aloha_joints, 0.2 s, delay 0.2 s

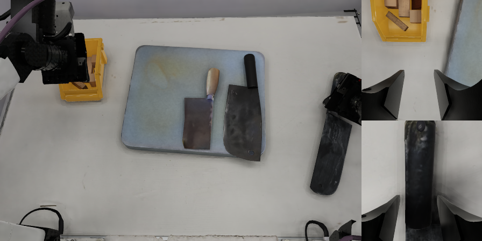R joints -20 103 42 17 -7 15, 390 -410 23, 71 -11 -70, -36 -90 -22, 56. L joints -6 90 77 -41 -5 -5, 385 277 183, 56 3 -83, 7 -100 1, 49. Camera 1 8 736, 43 3 -90, 1 -100 -3
[-0.111, 1.577, 1.345, -0.715, -0.086, -0.086, 0.53, -0.347, 1.797, 0.735, 0.292, -0.114, 0.259, 0.61]

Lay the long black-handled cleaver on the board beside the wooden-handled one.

[-0.057, 1.522, 1.342, -0.699, -0.063, -0.020, 0.53, -0.347, 1.797, 0.735, 0.293, -0.114, 0.259, 0.61]
